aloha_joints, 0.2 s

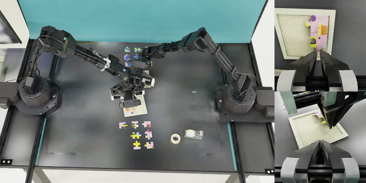R joints -28 50 -6 -117 -84 45, 41 10 15, -89 21 -41, 23 97 1, 0. L joints -1 25 12 0 52 76, 0 41 26, 1 -2 -100, -24 97 -2, 4. Camera -773 -23 1254, 56 1 -83, 3 -100 0
[-0.013, 0.431, 0.217, 0.009, 0.905, 1.321, 0.06, -0.492, 0.864, -0.112, -2.038, -1.458, 0.782, 0.00]

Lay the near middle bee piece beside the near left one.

[-0.021, 0.431, 0.208, 0.009, 0.913, 1.322, 0.00, -0.494, 0.870, -0.105, -2.057, -1.441, 0.791, 0.00]
